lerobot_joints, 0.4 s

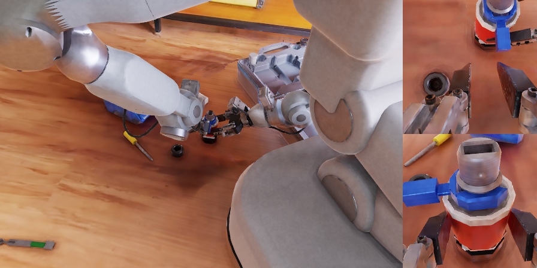R joints -48 72 -53 69 27 7 14, 319 164 57, 51 70 -50, 81 -59 0, 52. L joints 21 -20 85 -108 -61 -3 -21, 268 226 116, 44 -34 -83, -59 -81 2, 26. Camera -350 484 867, 60 -26 -75, -40 -92 0
{"right_j1.pos": -48.4, "right_j2.pos": 71.9, "right_j3.pos": -53.0, "right_j4.pos": 68.8, "right_j5.pos": 27.5, "right_j6.pos": 7.4, "right_j7.pos": 13.9, "right_grip.pos": 51, "left_j1.pos": 20.8, "left_j2.pos": -19.6, "left_j3.pos": 84.9, "left_j4.pos": -108.0, "left_j5.pos": -61.3, "left_j6.pos": -2.7, "left_j7.pos": -21.4, "left_grip.pos": 25}

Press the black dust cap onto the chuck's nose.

{"right_j1.pos": -48.3, "right_j2.pos": 71.8, "right_j3.pos": -52.9, "right_j4.pos": 69.1, "right_j5.pos": 27.6, "right_j6.pos": 7.4, "right_j7.pos": 13.8, "right_grip.pos": 10, "left_j1.pos": 20.4, "left_j2.pos": -19.3, "left_j3.pos": 83.5, "left_j4.pos": -98.4, "left_j5.pos": -57.8, "left_j6.pos": -2.3, "left_j7.pos": -9.6, "left_grip.pos": 26}
